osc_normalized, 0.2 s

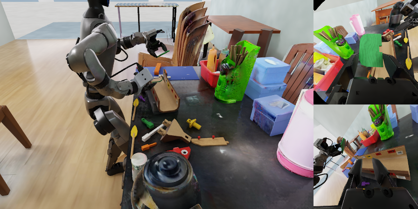R 153 -196 163, 92 37 -8, 25 -74 -63, 23. L 275 -3 209, 15 -95 -28, -96 -7 -28, 56. Camera -124 -886 519, 33 78 -54, 92 -39 0

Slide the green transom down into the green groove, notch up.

[0.047, 0.061, 0.030, 0.056, -0.025, -0.021, 0.46, 0.023, -0.088, 0.010, -0.012, -0.015, -0.032, 0.64]
